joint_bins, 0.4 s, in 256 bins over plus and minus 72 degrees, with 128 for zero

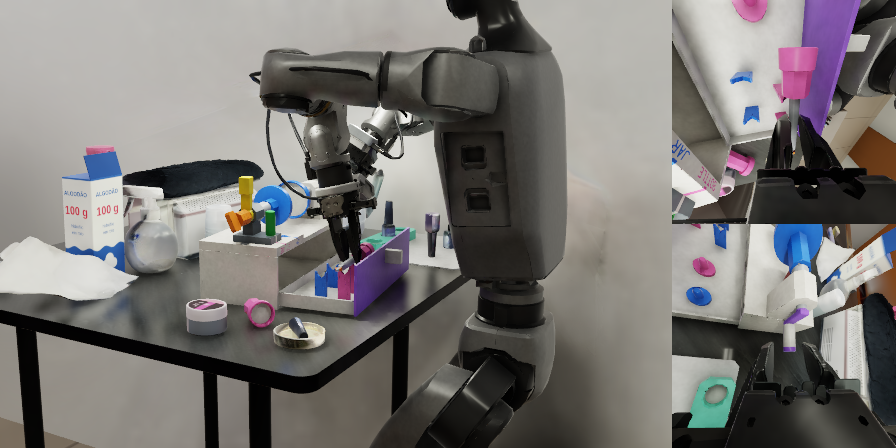R joints -52 -67 62 31 26 -38 50, 332 -159 114, 31 66 -69, 86 13 50, 33. L joints -95 37 -92 -13 -93 77 -10, 173 60 67, -24 1 -97, -96 -14 24, 10. Camera -322 1008 340, 47 -86 -21, -88 -48 1

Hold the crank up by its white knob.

128 128 128 128 128 128 128 102 125 128 122 128 127 123 128 0
